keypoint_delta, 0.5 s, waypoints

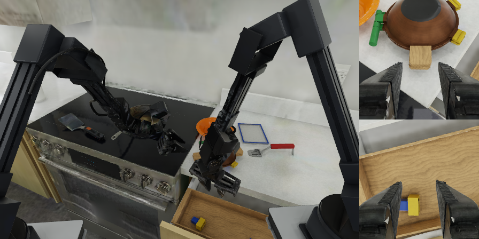R 113 563 445, 21 94 26, 81 -2 -59, 37. L 16 497 592, 84 50 18, 21 1 -98, 39. Camera 596, 0 54 84, 100 0 0

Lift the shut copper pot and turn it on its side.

R500504508496504485459513463 L503503498502500494500502503
